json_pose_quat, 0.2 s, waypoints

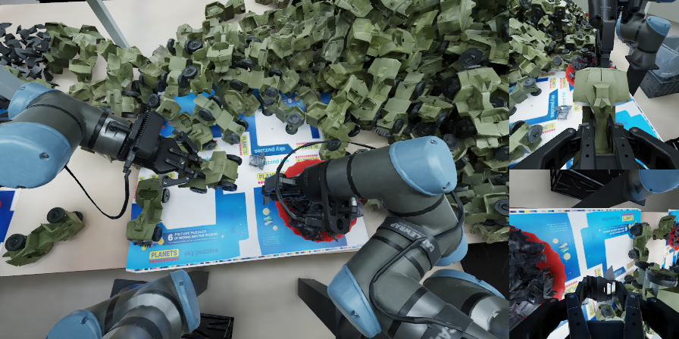R 318 -37 174, 3 59 -81, -2 81 59, 54. L 351 132 196, -10 -78 -62, -99 10 4, 19. Camera 188 2 683, 34 2 -94, 7 -100 0
{"right": {"position": [0.318, -0.037, 0.174], "rotation": [0.016, -0.005, 0.951, 0.308], "gripper": 0.054}, "left": {"position": [0.351, 0.132, 0.196], "rotation": [0.336, 0.610, -0.659, 0.282], "gripper": 0.019}}

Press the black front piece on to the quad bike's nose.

{"right": {"position": [0.319, -0.025, 0.210], "rotation": [0.015, 0.042, 0.932, 0.359], "gripper": 0.014}, "left": {"position": [0.332, 0.096, 0.160], "rotation": [0.351, 0.602, -0.653, 0.297], "gripper": 0.000}}
